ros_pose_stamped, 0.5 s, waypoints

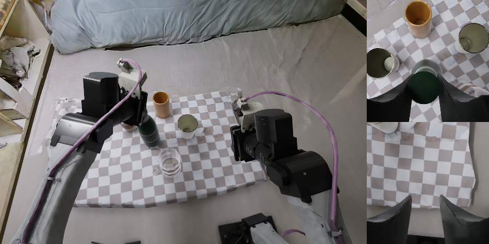R 247 -222 215, 67 7 -74, 11 -99 0, 38. L 399 66 254, 67 -42 -61, -53 -85 0, 32. Camera 57 -17 755, 48 -8 -87, -16 -99 0
right_pose: {position: {x: 0.2469, y: -0.2223, z: 0.2150}, orientation: {x: -0.931, y: -0.050, z: -0.361, w: 0.019}}
right_gripper: {position: 0.0375}
left_pose: {position: {x: 0.3986, y: 0.0657, z: 0.2536}, orientation: {x: 0.862, y: -0.249, z: 0.424, w: 0.122}}
left_gripper: {position: 0.0316}

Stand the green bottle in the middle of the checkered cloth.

right_gripper: {position: 0.0383}
left_pose: {position: {x: 0.4136, y: 0.0434, z: 0.2315}, orientation: {x: 0.858, y: -0.285, z: 0.406, w: 0.136}}
left_gripper: {position: 0.0000}
